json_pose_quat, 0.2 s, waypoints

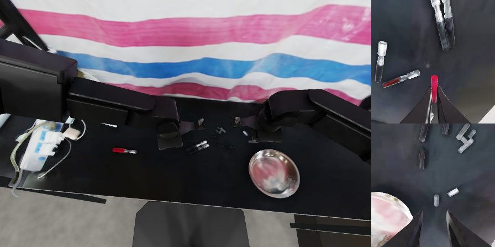R 448 -205 66, 4 4 -100, 100 -5 4, 32. L 433 69 58, 1 0 -100, -99 -15 -1, 7. Base. Camera 219 23 556, 50 0 -87, -1 -100 0
{"right": {"position": [0.448, -0.205, 0.066], "rotation": [0.001, 0.725, 0.688, 0.027], "gripper": 0.032}, "left": {"position": [0.433, 0.069, 0.058], "rotation": [0.005, -0.760, 0.650, -0.003], "gripper": 0.007}, "base": [0.000, 0.000, 0.000]}

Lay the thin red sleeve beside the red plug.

{"right": {"position": [0.452, -0.207, 0.057], "rotation": [-0.001, 0.726, 0.687, 0.012], "gripper": 0.033}, "left": {"position": [0.430, 0.100, 0.060], "rotation": [0.002, -0.749, 0.662, -0.004], "gripper": 0.000}, "base": [0.000, 0.000, -0.001]}
